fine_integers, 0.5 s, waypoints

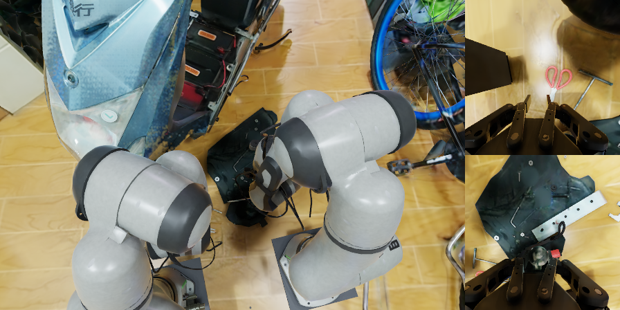R 308 -171 135, -3 0 -100, -35 -94 1, 46. L 164 122 111, -20 12 -97, 96 -17 -22, 40. Camera 87 -4 1212, 30 -7 -95, -23 -97 0
30829,-17134,13453,30891,-5526,-486,4601,16367,12249,11082,-22486,-18646,1187,3996

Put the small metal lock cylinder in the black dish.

24408,-13190,13797,31064,-4512,-610,588,15228,14014,13074,-21225,-19488,3201,4028
